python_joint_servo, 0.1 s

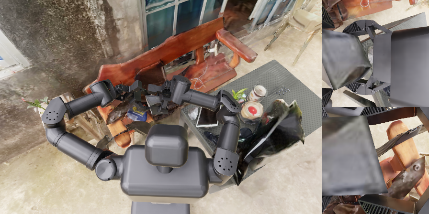R joints -85 -22 78 -104 -28 70 62, 442 47 177, -4 36 -93, 99 11 0, 93. L joints 62 117 57 -115 72 17 -35, 437 86 224, 9 -78 -62, -99 -11 0, 94. Camera -151 22 1223, 49 0 -87, 3 -100 1
right.servo_j([-1.492, -0.393, 1.356, -1.813, -0.484, 1.225, 1.075])
right.gripper.move(0.093)
left.servo_j([1.084, 2.041, 0.996, -2.004, 1.253, 0.288, -0.616])
left.gripper.move(0.094)

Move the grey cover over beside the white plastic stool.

right.gripper.move(0.070)
left.servo_j([1.123, 2.092, 0.995, -1.988, 1.266, 0.267, -0.568])
